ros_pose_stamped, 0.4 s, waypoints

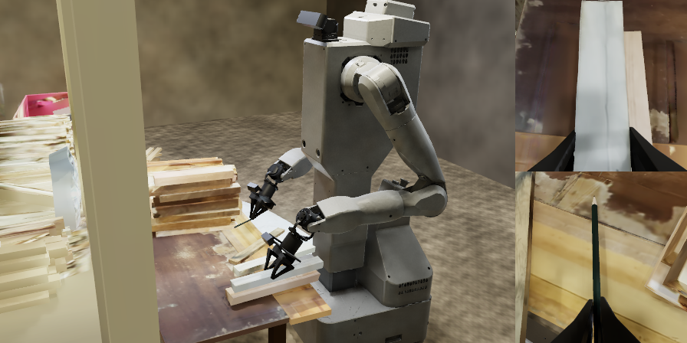R 313 -155 67, 65 34 -68, 46 -89 0, 6. L 407 299 79, 65 8 -76, 13 -99 1, 41. Camera 946 1710 979, -31 -89 -34, -94 33 0
right_pose: {position: {x: 0.3134, y: -0.1549, z: 0.0671}, orientation: {x: -0.891, y: -0.219, z: -0.387, w: 0.095}}
right_gripper: {position: 0.0060}
left_pose: {position: {x: 0.4070, y: 0.2992, z: 0.0790}, orientation: {x: -0.935, y: -0.062, z: -0.350, w: 0.018}}
left_gripper: {position: 0.0409}

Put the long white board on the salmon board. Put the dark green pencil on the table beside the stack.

right_pose: {position: {x: 0.3161, y: -0.1530, z: 0.0667}, orientation: {x: -0.890, y: -0.219, z: -0.388, w: 0.094}}
right_gripper: {position: 0.0000}
left_pose: {position: {x: 0.4104, y: 0.2958, z: 0.0779}, orientation: {x: -0.933, y: -0.063, z: -0.354, w: 0.023}}
left_gripper: {position: 0.0000}
